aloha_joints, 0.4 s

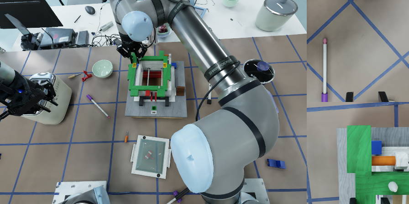R joints 115 -46 40 -84 -89 28, 656 85 251, -2 2 -100, -6 -100 -2, 27. L joints -70 -73 -104 -93 90 152, 392 373 334, 0 0 -100, -76 65 0, 28. Camera 182 -28 795, 41 4 -91, -2 -100 -6
[-1.221, -1.278, -1.817, -1.620, 1.571, 2.649, 0.32, 2.007, -0.804, 0.695, -1.467, -1.556, 0.497, 0.31]

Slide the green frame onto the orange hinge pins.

[-1.221, -1.278, -1.817, -1.620, 1.571, 2.649, 0.31, 1.988, -0.839, 0.759, -1.495, -1.556, 0.477, 0.30]
